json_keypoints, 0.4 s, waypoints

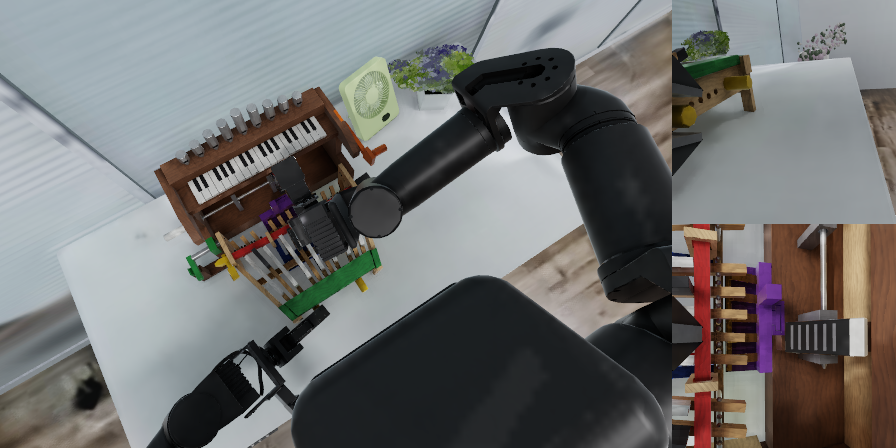R 409 -45 102, 42 -1 -91, 0 -100 0, 0. L 226 33 59, 18 -92 -36, 2 37 -93, 28. Camera 163 28 848, 26 -16 -95, -52 -85 0
{"right": {"points": [358.6, -44.5, 211.0, 408.7, -35.2, 102.0, 408.7, -55.2, 102.0]}, "left": {"points": [204.4, 142.6, 101.7, 226.5, 41.4, 36.7, 225.7, 23.9, 80.9]}}

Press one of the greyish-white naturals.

{"right": {"points": [323.1, -31.1, 223.1, 373.4, -21.6, 114.1, 373.3, -41.6, 114.1]}, "left": {"points": [204.4, 142.6, 101.8, 226.5, 41.6, 36.2, 225.6, 23.8, 81.2]}}
